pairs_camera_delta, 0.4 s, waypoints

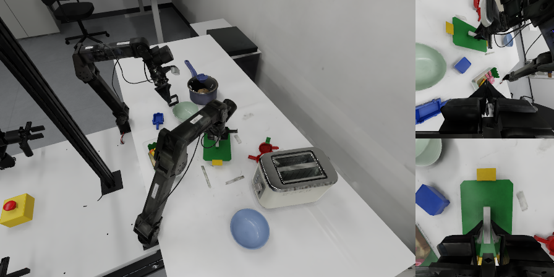R 43 3 952, 1 41 91, 100 1 -1, 14. L -167 -161 887, 38 92 13, -5 16 -99, 0. Camera 798, 0 -63 -78

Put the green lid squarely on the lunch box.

R: position x=-69 y=-16 z=-67 rotation rx=+0.2 ry=-5.9 rz=-7.1 grip=-14 | L: position x=-68 y=+42 z=+23 rotation rx=+7.9 ry=+20.0 rz=+4.8
